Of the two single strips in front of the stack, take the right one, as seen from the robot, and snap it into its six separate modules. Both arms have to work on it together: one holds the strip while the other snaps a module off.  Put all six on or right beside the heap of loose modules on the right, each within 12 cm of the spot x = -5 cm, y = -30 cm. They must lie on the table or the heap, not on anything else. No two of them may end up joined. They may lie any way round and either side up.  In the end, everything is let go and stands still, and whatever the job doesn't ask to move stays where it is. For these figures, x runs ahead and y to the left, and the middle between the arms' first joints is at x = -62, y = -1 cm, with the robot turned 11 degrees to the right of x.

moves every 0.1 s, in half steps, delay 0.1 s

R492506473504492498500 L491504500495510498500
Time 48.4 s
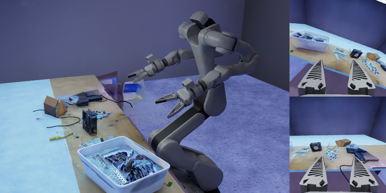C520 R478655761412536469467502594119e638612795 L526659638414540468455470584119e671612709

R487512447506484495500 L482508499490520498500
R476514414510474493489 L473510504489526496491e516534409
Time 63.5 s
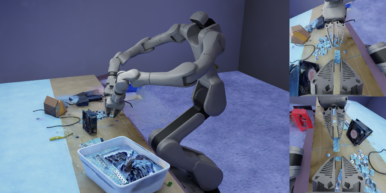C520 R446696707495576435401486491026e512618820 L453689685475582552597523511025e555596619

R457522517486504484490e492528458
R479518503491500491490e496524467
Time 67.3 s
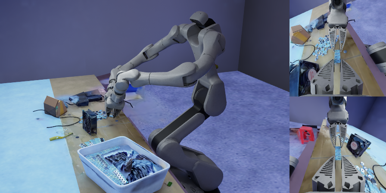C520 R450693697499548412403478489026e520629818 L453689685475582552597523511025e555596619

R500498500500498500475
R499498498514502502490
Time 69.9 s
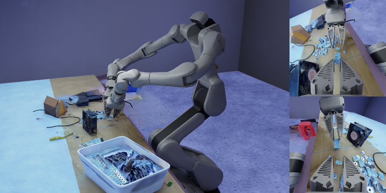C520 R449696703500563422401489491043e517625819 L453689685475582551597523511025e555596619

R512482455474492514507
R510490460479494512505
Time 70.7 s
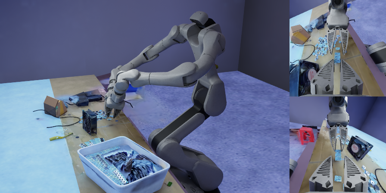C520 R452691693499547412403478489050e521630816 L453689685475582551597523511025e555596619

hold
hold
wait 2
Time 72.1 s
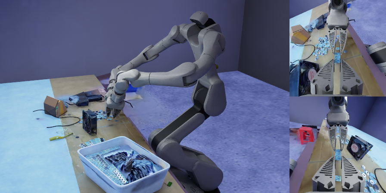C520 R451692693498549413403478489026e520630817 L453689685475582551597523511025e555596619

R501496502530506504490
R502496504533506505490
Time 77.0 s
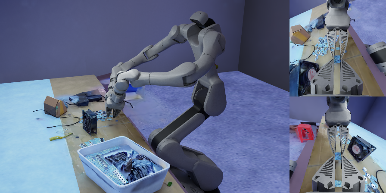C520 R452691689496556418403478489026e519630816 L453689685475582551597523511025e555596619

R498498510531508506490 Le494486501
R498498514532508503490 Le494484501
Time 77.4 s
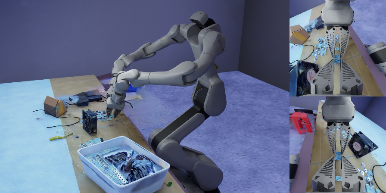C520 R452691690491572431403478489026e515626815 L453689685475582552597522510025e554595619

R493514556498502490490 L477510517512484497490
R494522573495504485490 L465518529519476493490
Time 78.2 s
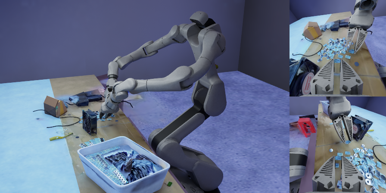C520 R450700713501571429400495493026e518624821 L438695694462570560589511544025e551604627

R504506498 L498538514511484495490
L503526507505492496490
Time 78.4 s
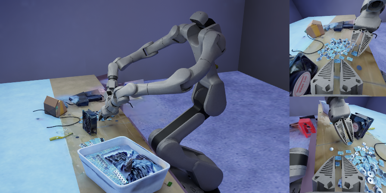C520 R450702714502571429400496494026e519625821 L437698695459567561586507551025e551607628

R502500499498498501514 L503514503503498497515
R502498499498498501514 L502506504502498499515
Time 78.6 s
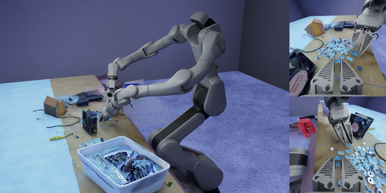C520 R450702714502571429400496494026e519625821 L437700695458567561585505552026e551609629

R502498499500500500514 L502502505502500499515
R501498497500500500505 L503504503
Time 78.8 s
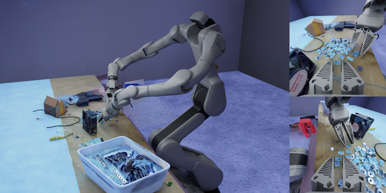C520 R450702714502570429400496493036e519626821 L437700695458567561585505553037e551609629

L503504503
L502502505
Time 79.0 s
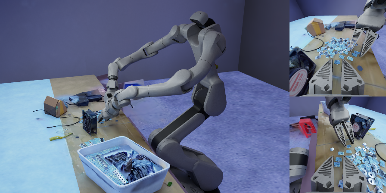C520 R450702713502570429400496493038e519626821 L437700695458567562585504553039e551609629

hold
hold
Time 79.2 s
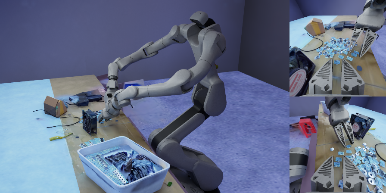C520 R450702713502570429400496493039e519626821 L437701696458567562585504553039e551609629

hold
R500478504500500500507 L503478497500500500507
R502456510500500500507 L506456493500500500507
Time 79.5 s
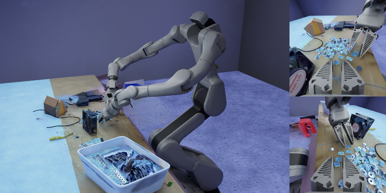C520 R450701713502570429400496493040e519625821 L438700696459567562585504552040e551608629

R507442525500500500513 L519442478498498501513
R512438541500500500511 L531438471498498501510
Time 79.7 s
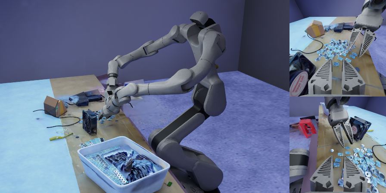C520 R450696715502570429400495493046e519623823 L438695696459566562585504552047e553607626

R514454544502500499511 L533452467497498499511
R512470541502500499507 L532470468499498498507
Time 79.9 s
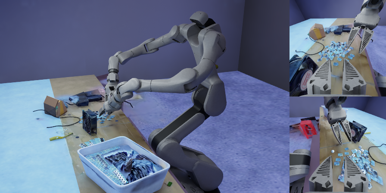C520 R451690718501570428400495493054e520619827 L441688694458566562585505552054e557605621

R509486524 L519486478
R507496510 L508500490
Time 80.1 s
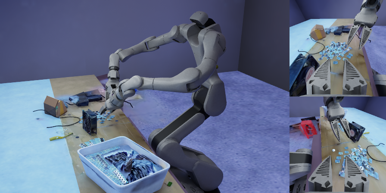C520 R451687722501570429400495494058e521617830 L444685691458566562585505553058e560604619

R508498498 L504504498
R505496496 L504504498
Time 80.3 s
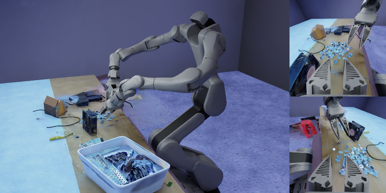C520 R452687723501571429400495494058e521616831 L444685691458567562585505553059e561603618

R505496496e500508496 L503502497
R503498497
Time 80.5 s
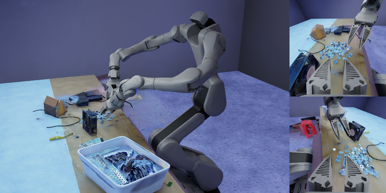C520 R452687722501570429400495494058e521616831 L444685691458567562585505553059e561603618

R506506499
R503504501
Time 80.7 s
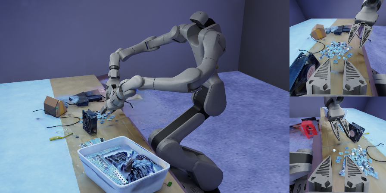C520 R452686722501570429400495493058e521617831 L444685690458567561585505553059e561603618

R498500501
hold
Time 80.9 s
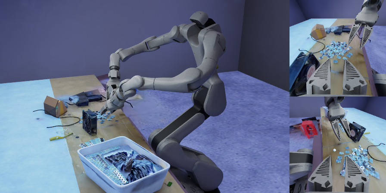C520 R453687722502570429400495493058e521617831 L444685690458567561585505553059e561603618

hold
hold
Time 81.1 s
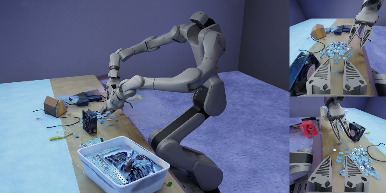C520 R452687722501570429400495493058e521617831 L444685690458567561585505553059e561603618

hold
hold
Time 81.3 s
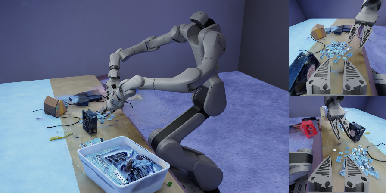C520 R452687722501570429400495493058e521617831 L444685690458567561585505553059e561603618

hold
hold
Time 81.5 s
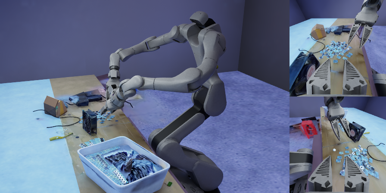C520 R452687722501570429400495493058e521617831 L444685690458567561585504553059e561603618

hold
hold
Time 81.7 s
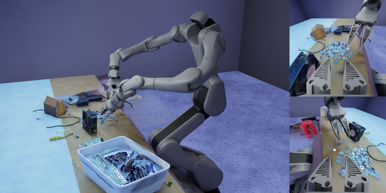C520 R452687722501570429400495493058e521617831 L444685690458567561585504553059e561603618

hold
hold
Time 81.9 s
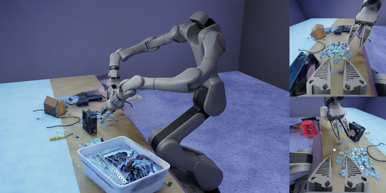C520 R452687722501570429400495493058e521617831 L444685690458567561585504553059e561603618

hold
hold
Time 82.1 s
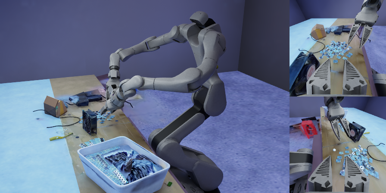C520 R452687722501570429400495493058e521617831 L444685690458567561585504553059e561603618

hold
hold
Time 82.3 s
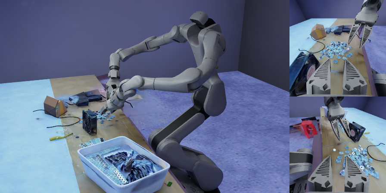C520 R452687722501570429400495493058e521617831 L444685690458567561585504553059e561603618

done
